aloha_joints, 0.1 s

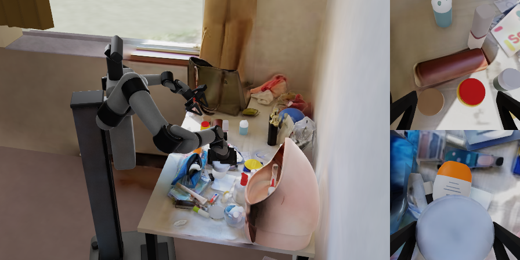R joints -53 52 -72 -107 25 35 -36, 406 -96 107, 6 40 -91, 99 -16 -1, 78. L joints 42 62 46 -133 43 38 -35, 392 347 118, 65 -37 -66, -49 -87 0, 87. Camera 97 -1530 1287, 11 82 -56, 99 -13 0
[0.739, 1.076, 0.810, -2.315, 0.759, 0.665, -0.614, 0.97, -0.929, 0.911, -1.251, -1.872, 0.434, 0.612, -0.637, 0.87]

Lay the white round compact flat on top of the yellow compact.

[0.739, 1.076, 0.810, -2.315, 0.759, 0.665, -0.614, 0.98, -0.914, 0.854, -1.220, -1.841, 0.463, 0.659, -0.600, 0.75]
